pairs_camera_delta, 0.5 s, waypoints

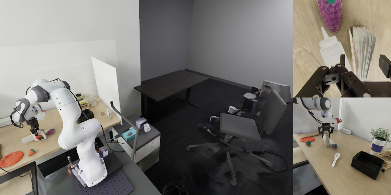R -987 320 1231, 0 88 47, 44 43 -79, 61. Camera 958, 0 -88 -48

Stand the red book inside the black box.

position x=+0 y=+3 z=+6 rotation rx=+0.4 ry=+0.2 rz=+0.1 grip=+1
